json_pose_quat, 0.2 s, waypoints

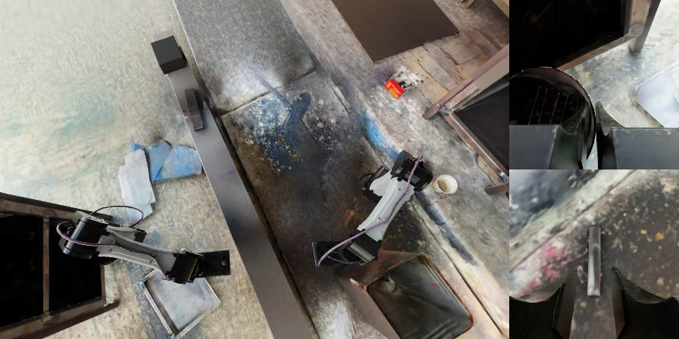R 188 -601 161, -35 -86 -37, -92 39 -4, 36. L 138 661 232, 11 85 -52, 96 -23 -18, 7. Camera 40 44 1271, 31 -1 -95, -9 -100 -1
{"right": {"position": [0.188, -0.601, 0.161], "rotation": [0.460, 0.447, -0.696, 0.322], "gripper": 0.036}, "left": {"position": [0.138, 0.661, 0.232], "rotation": [0.363, -0.710, -0.503, -0.332], "gripper": 0.007}}

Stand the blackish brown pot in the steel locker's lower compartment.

{"right": {"position": [0.188, -0.600, 0.160], "rotation": [0.456, 0.456, -0.694, 0.321]}, "left": {"position": [0.139, 0.660, 0.231], "rotation": [0.354, -0.717, -0.499, -0.334], "gripper": 0.000}}
